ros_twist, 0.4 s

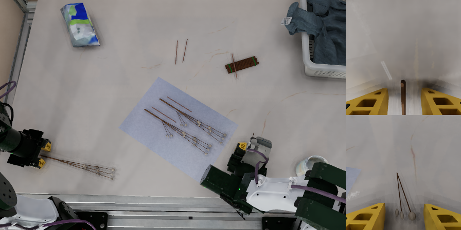R 217 -191 12, 81 -32 -49, -37 -93 0, 35. L 188 413 13, -4 -15 -99, 97 -23 0, 28. Camera 0 -4 856, 35 5 -93, 3 -100 -4

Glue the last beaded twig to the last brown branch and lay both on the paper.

right_twist: {linear: {x: 0.000, y: 0.000, z: 0.000}, angular: {x: -0.02, y: 0.01, z: 0.00}}
right_gripper: {position: 0.000}
left_twist: {linear: {x: 0.000, y: 0.001, z: 0.001}, angular: {x: 0.00, y: -0.01, z: 0.01}}
left_gripper: {position: 0.000}
